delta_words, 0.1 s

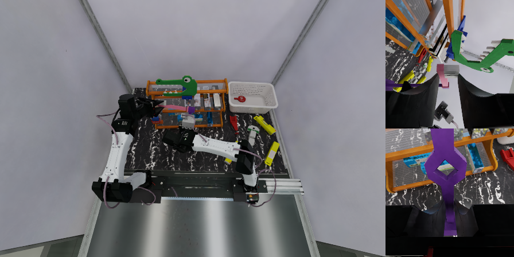R -28 762 415, 16 44 89, 98 0 -17, 16. L -171 623 495, 42 40 81, 8 -91 41, 35. Camera 975, -1 87 49, 100 1 0

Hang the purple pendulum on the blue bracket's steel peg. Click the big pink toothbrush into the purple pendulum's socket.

R right 4 up 1 tipnear 1 ccw 2 tipright 5 close 16 L right 0 close 35
